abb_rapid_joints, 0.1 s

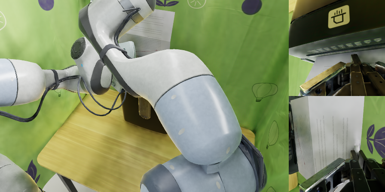R joints -5 6 52 -73 -40 113 136, 585 77 672, 76 3 -65, 65 4 76, 9. L joints -10 -14 -14 -135 -30 173 28, 591 70 422, 71 -34 -61, 42 91 0, 0. Camera -84 -211 1001, 64 27 -72, 39 -92 0
T_ROB_R: MoveAbsJ [-5.4,6.1,52.2,-73.1,-39.9,112.9,135.9], vmax, fine, tool0;
T_ROB_R: g_MoveTo 8.5;
T_ROB_L: MoveAbsJ [-10.0,-14.4,-14.1,-135.2,-29.8,173.2,27.7], vmax, fine, tool0;
T_ROB_L: g_MoveTo 0.0;

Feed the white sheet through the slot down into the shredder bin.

T_ROB_R: MoveAbsJ [-7.0,3.1,51.1,-76.3,-37.5,114.9,136.8], vmax, fine, tool0;
T_ROB_R: g_MoveTo 0.0;
T_ROB_L: g_MoveTo 0.2;
